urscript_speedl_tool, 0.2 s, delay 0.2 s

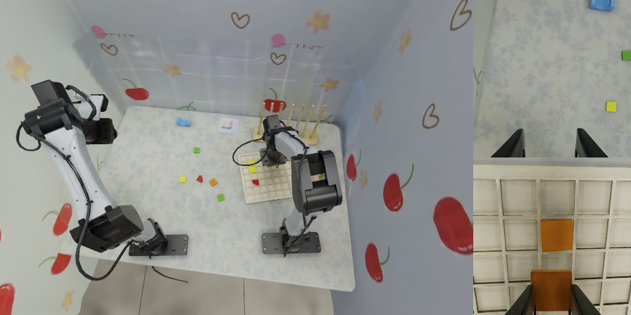R 138 861 474, 5 98 18, 98 -8 16, 24. L -384 589 422, -2 86 51, 100 1 2, 34. Camera 914, -1 87 50, 100 1 0

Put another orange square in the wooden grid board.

speedl(in_tool([-0.009, 0.000, 0.022, 0.00, -0.07, -0.01]), a=5) # right
rq_move(207) # right
speedl(in_tool([0.000, 0.000, 0.000, 0.00, 0.00, 0.00]), a=5) # left
rq_move(170) # left
